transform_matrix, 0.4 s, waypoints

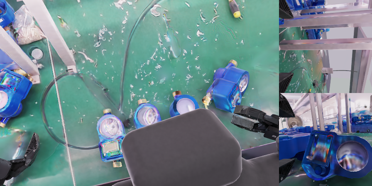R 189 -271 108, 57 79 -20, -19 -11 -98, 87. L 295 337 237, 84 -53 -7, -54 -84 -1, 108. Camera 68 56 1176, 23 -6 -97, -24 -97 0
right matrix: 0.797 -0.189 0.574 0.189 -0.598 -0.108 0.795 -0.271 -0.088 -0.976 -0.198 0.108; gripper: 0.087
left matrix: 0.053 -0.535 0.843 0.295 -0.047 -0.845 -0.533 0.337 0.997 -0.011 -0.070 0.237; gripper: 0.108

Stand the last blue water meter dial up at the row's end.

right matrix: 0.727 -0.327 0.604 0.212 -0.675 -0.182 0.715 -0.319 -0.124 -0.927 -0.353 0.110; gripper: 0.101
left matrix: 0.054 -0.535 0.843 0.295 -0.047 -0.845 -0.533 0.337 0.997 -0.011 -0.070 0.237
